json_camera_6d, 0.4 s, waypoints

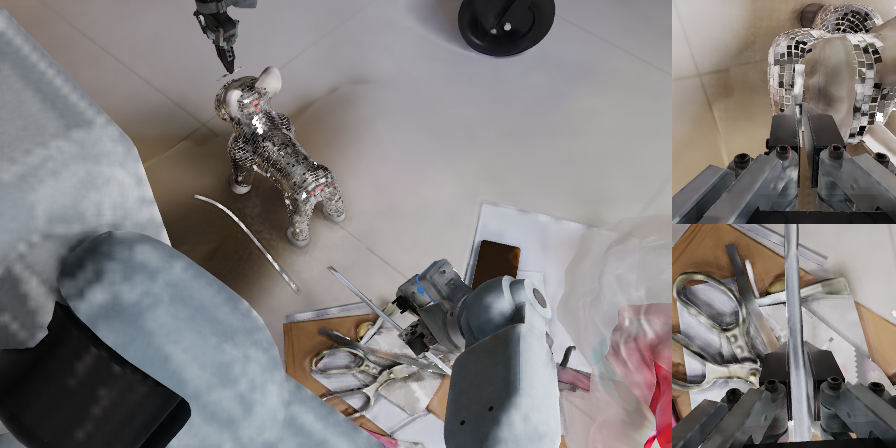R 107 174 1111, -32 22 92, 73 -57 39, 10. L -191 -280 1265, 11 66 74, 62 54 -57, 5. Camera 1108, 0 -56 -83
{"right": {"position": [0.107, 0.174, 1.111], "rotation": [-0.609, -0.793, -0.023, 0.726, -0.569, 0.386], "gripper": 0.010}, "left": {"position": [-0.191, -0.280, 1.265], "rotation": [0.775, -0.526, 0.351, 0.623, 0.536, -0.570], "gripper": 0.005}}

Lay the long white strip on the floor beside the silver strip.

{"right": {"position": [-0.002, 0.124, 1.144], "rotation": [-0.618, -0.786, 0.006, 0.727, -0.569, 0.385], "gripper": 0.000}, "left": {"position": [-0.192, -0.274, 1.271], "rotation": [0.774, -0.524, 0.355, 0.624, 0.536, -0.569], "gripper": 0.002}}
